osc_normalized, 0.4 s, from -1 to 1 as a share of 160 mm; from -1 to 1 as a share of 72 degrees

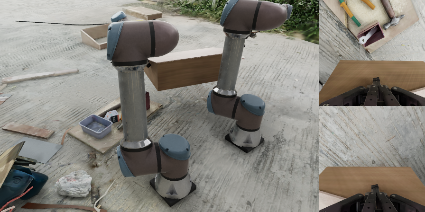R 387 -549 282, 16 47 -87, -94 33 0, 0. L 554 -43 279, -16 -46 -87, 95 -32 0, 0. Camera -504 709 845, 66 -52 -54, -61 -79 1

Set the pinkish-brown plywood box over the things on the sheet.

[0.066, 0.118, 0.001, -0.001, 0.000, 0.024, 1.00, -0.029, 0.144, 0.001, 0.000, 0.000, 0.023, 0.99]
